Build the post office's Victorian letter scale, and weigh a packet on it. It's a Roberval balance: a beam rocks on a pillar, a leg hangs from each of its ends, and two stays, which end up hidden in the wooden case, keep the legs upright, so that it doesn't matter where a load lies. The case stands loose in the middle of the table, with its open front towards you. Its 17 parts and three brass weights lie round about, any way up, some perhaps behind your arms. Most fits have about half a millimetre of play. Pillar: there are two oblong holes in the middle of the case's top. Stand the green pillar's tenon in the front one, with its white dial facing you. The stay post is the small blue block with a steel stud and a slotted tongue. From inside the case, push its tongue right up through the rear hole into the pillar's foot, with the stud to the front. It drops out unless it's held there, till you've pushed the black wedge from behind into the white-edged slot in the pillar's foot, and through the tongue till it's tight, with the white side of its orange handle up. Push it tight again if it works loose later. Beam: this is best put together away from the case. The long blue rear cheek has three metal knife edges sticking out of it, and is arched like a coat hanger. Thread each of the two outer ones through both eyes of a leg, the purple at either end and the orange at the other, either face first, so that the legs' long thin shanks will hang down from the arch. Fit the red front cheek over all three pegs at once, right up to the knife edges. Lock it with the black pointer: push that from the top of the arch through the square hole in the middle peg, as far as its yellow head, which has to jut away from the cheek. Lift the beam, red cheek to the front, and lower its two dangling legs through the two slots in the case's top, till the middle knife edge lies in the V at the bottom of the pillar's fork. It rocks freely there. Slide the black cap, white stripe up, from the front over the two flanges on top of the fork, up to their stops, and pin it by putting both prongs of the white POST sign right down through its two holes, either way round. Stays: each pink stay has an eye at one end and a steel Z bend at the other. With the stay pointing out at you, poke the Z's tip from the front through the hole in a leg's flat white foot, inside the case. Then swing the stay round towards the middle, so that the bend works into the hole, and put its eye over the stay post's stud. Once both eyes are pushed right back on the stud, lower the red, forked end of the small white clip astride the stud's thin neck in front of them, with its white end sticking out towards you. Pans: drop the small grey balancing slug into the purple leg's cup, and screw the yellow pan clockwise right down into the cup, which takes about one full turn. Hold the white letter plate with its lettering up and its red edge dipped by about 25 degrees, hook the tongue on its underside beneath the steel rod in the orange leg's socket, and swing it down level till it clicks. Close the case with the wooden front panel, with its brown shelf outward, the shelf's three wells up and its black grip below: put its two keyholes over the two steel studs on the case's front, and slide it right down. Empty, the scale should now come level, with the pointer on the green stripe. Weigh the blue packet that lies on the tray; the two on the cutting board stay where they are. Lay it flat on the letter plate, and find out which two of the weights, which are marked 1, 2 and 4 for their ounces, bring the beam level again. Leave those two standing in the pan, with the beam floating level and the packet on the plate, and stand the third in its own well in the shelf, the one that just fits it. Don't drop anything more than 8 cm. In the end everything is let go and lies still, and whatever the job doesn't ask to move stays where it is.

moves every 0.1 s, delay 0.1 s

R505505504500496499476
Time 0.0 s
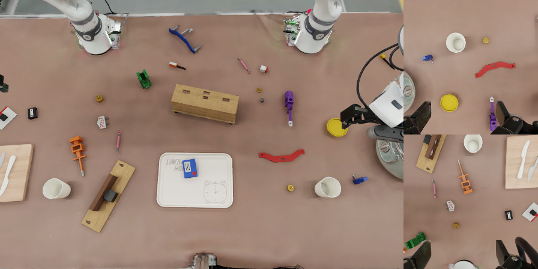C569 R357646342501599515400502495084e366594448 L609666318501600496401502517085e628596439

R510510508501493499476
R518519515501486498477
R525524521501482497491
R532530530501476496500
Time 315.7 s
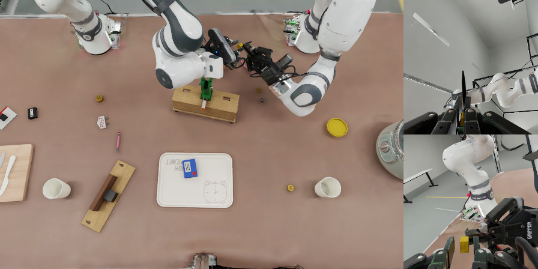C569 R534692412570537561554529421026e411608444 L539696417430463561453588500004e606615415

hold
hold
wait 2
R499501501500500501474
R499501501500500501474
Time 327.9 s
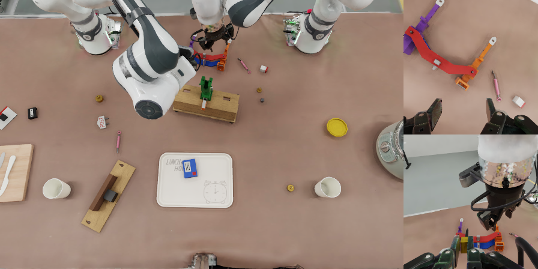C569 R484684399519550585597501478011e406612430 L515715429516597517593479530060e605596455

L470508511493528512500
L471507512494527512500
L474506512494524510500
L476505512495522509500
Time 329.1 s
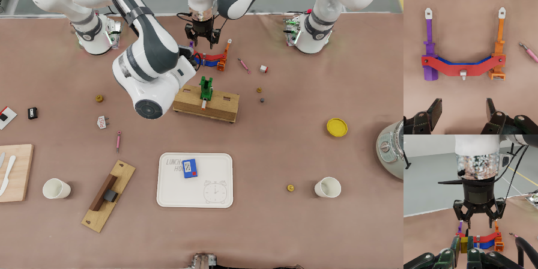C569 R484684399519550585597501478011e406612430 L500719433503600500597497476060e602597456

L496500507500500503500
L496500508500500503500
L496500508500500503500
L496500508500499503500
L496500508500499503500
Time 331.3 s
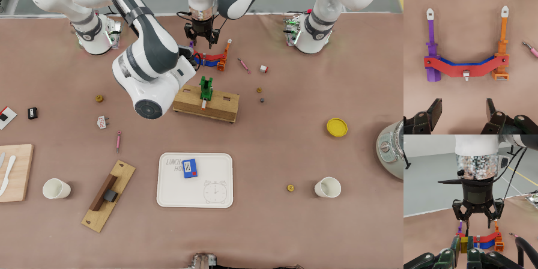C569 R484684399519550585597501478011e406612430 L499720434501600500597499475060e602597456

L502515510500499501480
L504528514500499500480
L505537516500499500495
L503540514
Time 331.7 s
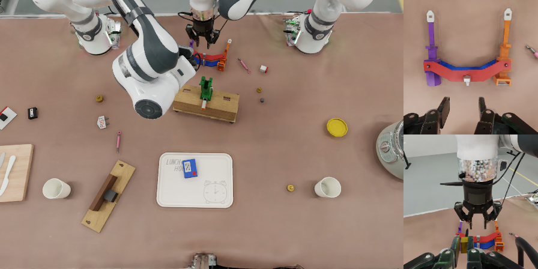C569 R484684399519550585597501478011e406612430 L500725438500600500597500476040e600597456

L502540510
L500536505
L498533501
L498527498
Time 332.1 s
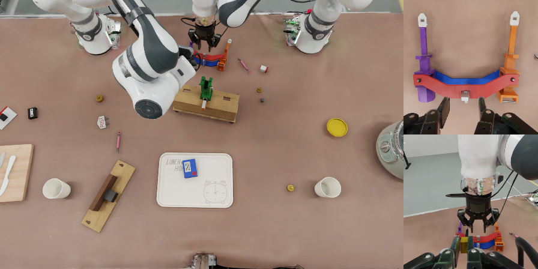C569 R484684399519550585597501478011e406612430 L501736441500600500597500476040e596599455

L498522497
L498514496
L498508495
L498504495
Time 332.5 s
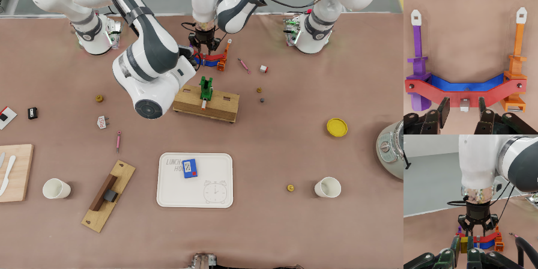C569 R484684399519550585597501478011e406612430 L501741441500600501597500476040e593601453

L498502495
L498502496
L498502497
L498502498
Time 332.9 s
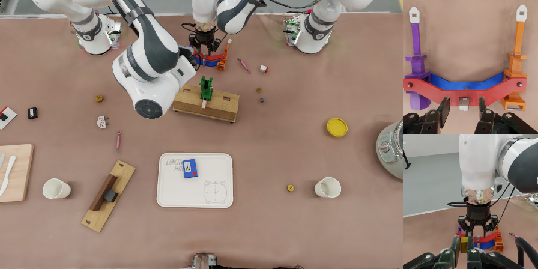C569 R484684399519550585597501478011e406612430 L501741441500600500597500476040e593601453

L498502498
L498502498
L498502499
L498501500
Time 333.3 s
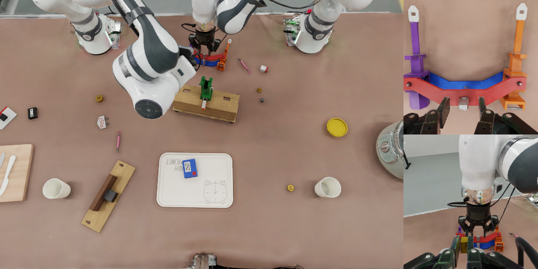C569 R484684399519550585597501478011e406612430 L501741440500600500597500476040e593601453

L498501500
L498500500
L498499499
L498499499
L498499500
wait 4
L499502499
L499505499
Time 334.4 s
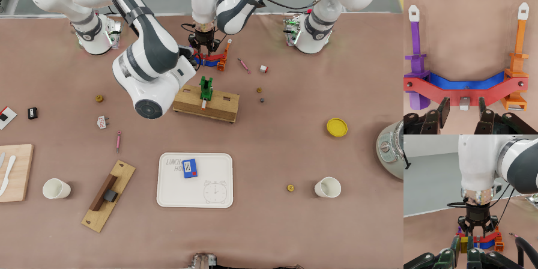C569 R484684399519550585597501478011e406612430 L501741440500600500597500476040e593602453

L500507499
L499508499
L499506500
L499503500
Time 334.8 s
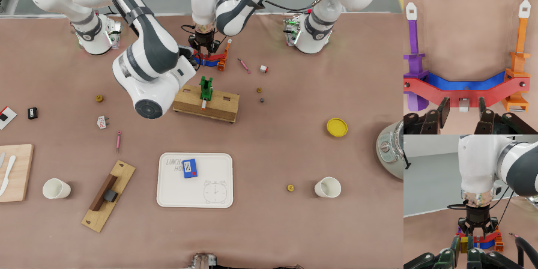C569 R484684399519550585597501478011e406612430 L501743440500600500597500476040e592602452

hold
hold
hold
L500499500500501500460
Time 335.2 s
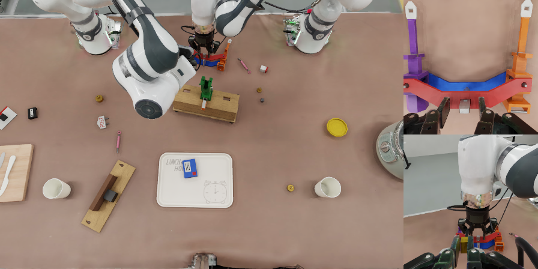C569 R484684399519550585597501478011e406612430 L500744440500600500597500476040e591603452

L501499500500501500460
L501499500500501500461
L501500500500500500476
L501500500500500500486
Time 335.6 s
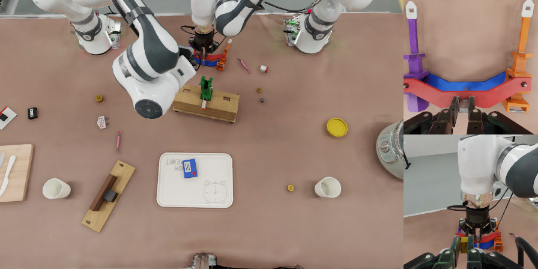C569 R484684399519550585597501478011e406612430 L500744440500600500597500476014e591603452

L501500500500500500486
L501500500500500500486
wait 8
L501494500
L500489500
L501483501499500500490
L501478502498500501490
L502466503495500501490
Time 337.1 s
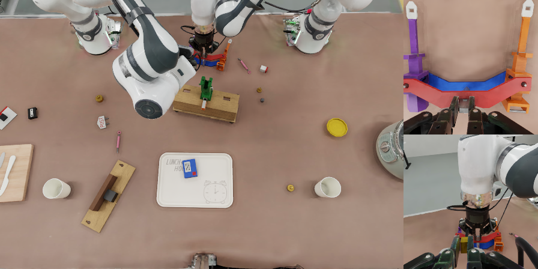C569 R484684399519550585597501478011e406612430 L500743440500600499597500476015e592602452

L504456505493500501490
L507447507489499502490
L510441508487499502490
R505504507 L514440510484499503490
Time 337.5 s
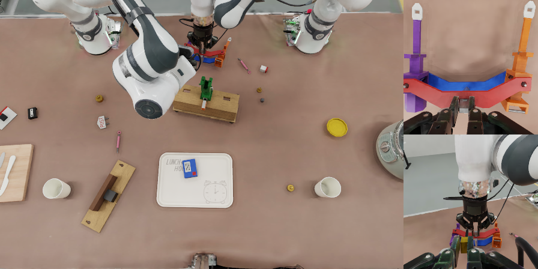C569 R484684399519550585597501478011e406612431 L498734442497600492597501476015e596599456

R511507513 L517441511482499503490
R518511522 L519447511481499504490
R523513528 L519453511481499504490
R526513532 L518462510481499504490
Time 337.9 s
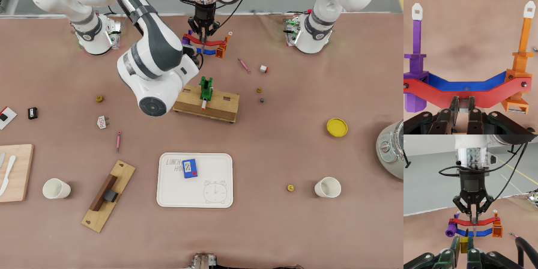C569 R486686402518551584598501478011e407612432 L500722445494597476597500477015e604595463

R528512532 L517469509481499504490
R527511533 L515476507483499504490
R527510533503503499490 L513481505485500503490
R522510534503503499490 L512484502488500503490
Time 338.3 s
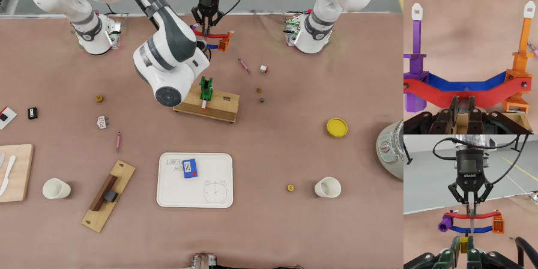C569 R493692411516553584598501481011e409612435 L502716449490591460597501477015e610593467

R518511536503503499490 L510485499490499502490
R514510535503504500490 L509485497492499501490
R512508533503504499490 L507484495494499501490
R510505527503504499490 L506484495496500501490
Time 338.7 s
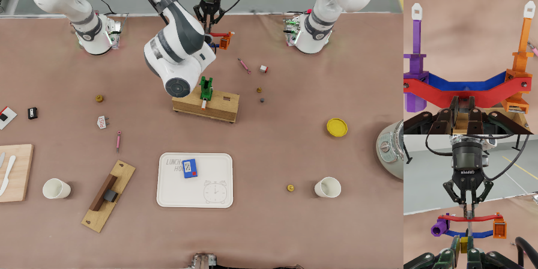C569 R497697421515553583598501481011e410610438 L504716451489588454597501477015e610593468

R509502522504504499490 L505485495497500501490
R508498514504504499490 L505485495497500501490
R507496508503503499490 L505485495497500501490
R507494504503503498490 L505485495497500501490
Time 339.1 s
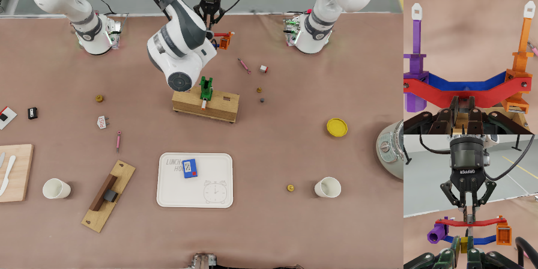C569 R498700426516553584598502481011e410609440 L504716451489588453597501478015e610593468

R508493503503503498490 L505485495497500501490
R508494503503503498490 L505485495497500501490
R508494503503503498490 L506486495497500500490
R508494503503503498490 L505489496
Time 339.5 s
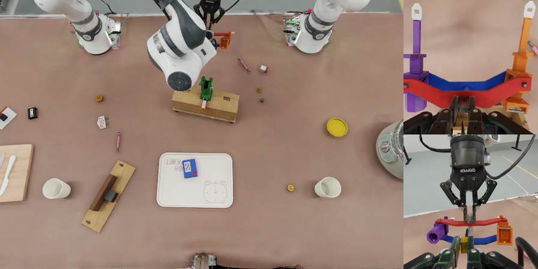C569 R498700426516553584598502481011e409609441 L504714450488587452598501478015e612593469

R508494503503503498490 L504494498
R508494503503503498490 L502498499
R506496502502503499490
R503497501
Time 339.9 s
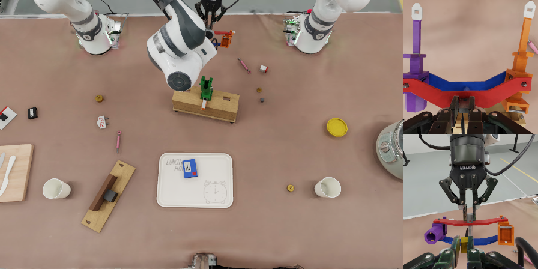C569 R499699427518551584598501479011e409609441 L505712449488586451598501478015e614592470

R501498500
R501498500
R501498500
hold
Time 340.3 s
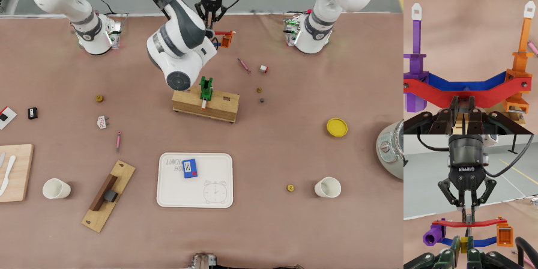C569 R500699427519551584598500478011e409608441 L505712449488586451598501478015e614592470

hold
hold
hold
hold
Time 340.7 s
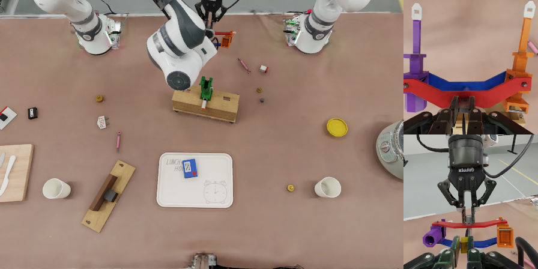C569 R500699428519551584598500478011e409608441 L505712449488586450597500477015e614592470

hold
hold
hold
hold
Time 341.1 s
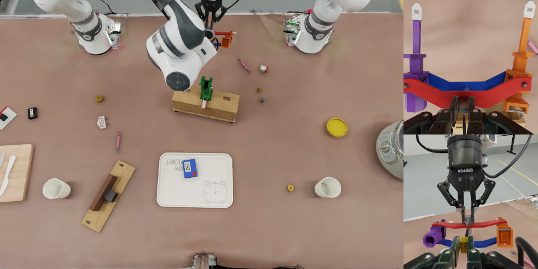C569 R500698427519550584597501477011e409608441 L505712449488586450597500477015e614592470

hold
R501501502
R501501505
R502501507500500499490
R502502508
R502502509499500498490
R501502507
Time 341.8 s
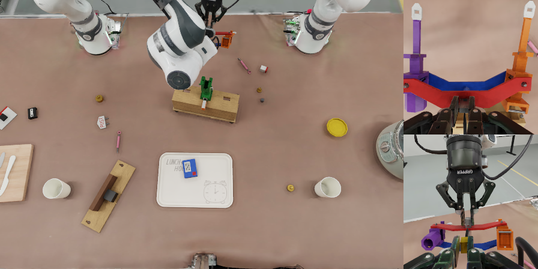C569 R501698429519550584597501477011e409608441 L505712449488586450597500477015e614592470

R500501505
R500501503
R500501502
R500502502
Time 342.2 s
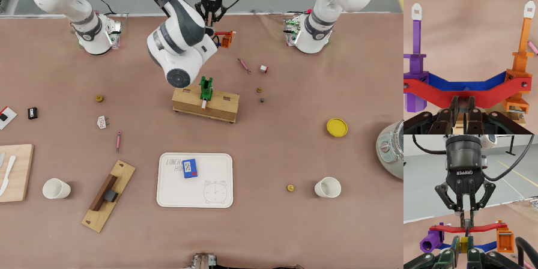C569 R501698430520550584597500477011e408608442 L505712449488586451597500478015e614592470

R500502501
R500502501
R500502501
R500502501
R500502501
R500502501
R500502501
R500501501
hold
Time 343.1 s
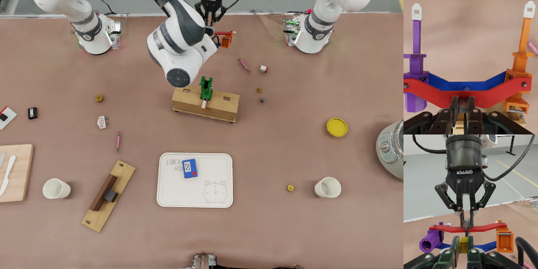C569 R501699431520550584597499477011e408607442 L505712449488586451597500478015e614592469

hold
hold
hold
hold
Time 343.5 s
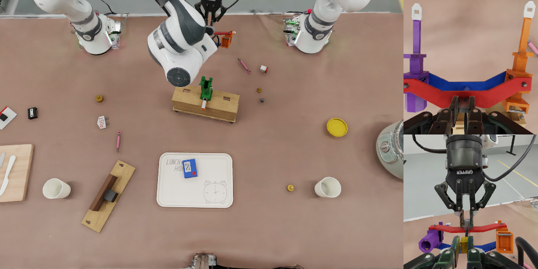C569 R501699431520551584597499477011e408607442 L505712449488586451597500478015e614592469

hold
hold
hold
hold
hold
R500501501
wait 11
R500501500499500501490
hold
hold
hold
hold
hold
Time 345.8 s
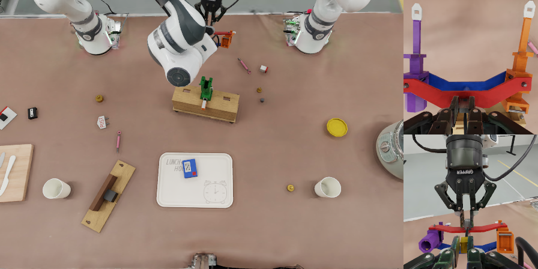C569 R501699431520551584597499478011e408607442 L505712449489586451597500478014e614592469

hold
R500502502
R500504505
R500504505
R500504507
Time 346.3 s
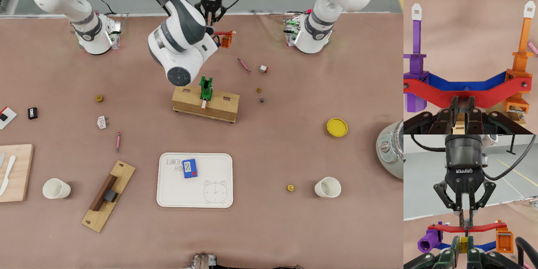C569 R501700431520551584597499477011e408607442 L505712449489586451597500478014e614592469

R500504507
R500504506
R501504507
R501505508
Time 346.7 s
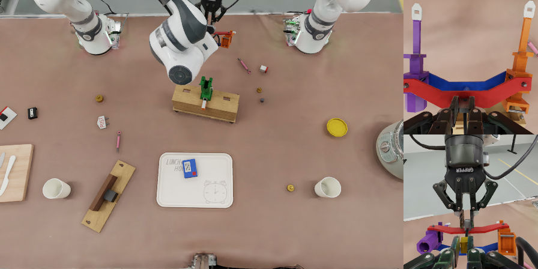C569 R501701433519551584598499478011e409607443 L505712449489586451597500478014e614592469

R501505507
R501504505
R500503504
R500503503
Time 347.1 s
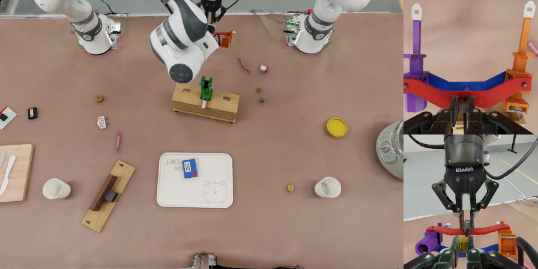C569 R502701434519552583598499478011e409607444 L505712449489586451597500478014e614592469

R500503502
R500503502
R500502502
R500502502
R500502502
R500502502
R500502502
R500502502
R500502502
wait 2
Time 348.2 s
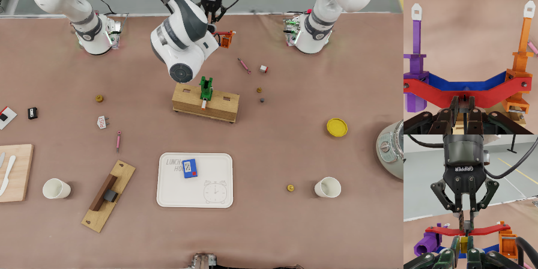C569 R502702435519552583597499478011e409607444 L505712449489586451597500478014e614592469

hold
R499499498
R499499498
R500502503
R501505508
R503508513
